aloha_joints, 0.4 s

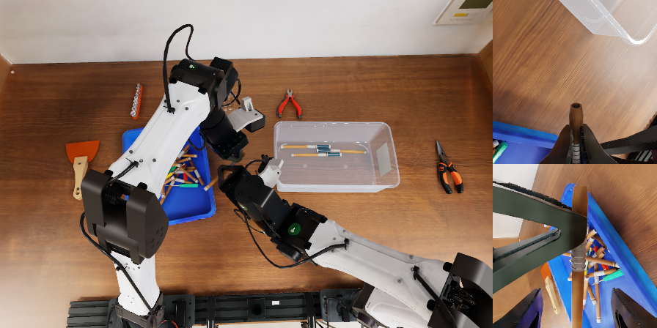R joints 53 85 44 9 14 89, 289 62 160, 69 50 -52, -32 -44 -84, 47. L joints -24 118 112 -86 22 28, 333 40 164, -21 -32 -92, -73 -57 37, 6. Camera 67 30 794, 37 -2 -93, -3 -100 1
[-0.416, 2.064, 1.960, -1.501, 0.382, 0.495, 0.07, 0.930, 1.477, 0.763, 0.150, 0.251, 1.551, 0.50]

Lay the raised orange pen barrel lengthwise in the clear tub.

[-0.416, 2.064, 1.960, -1.501, 0.382, 0.495, 0.00, 0.913, 1.526, 0.774, 0.198, 0.238, 1.553, 0.49]
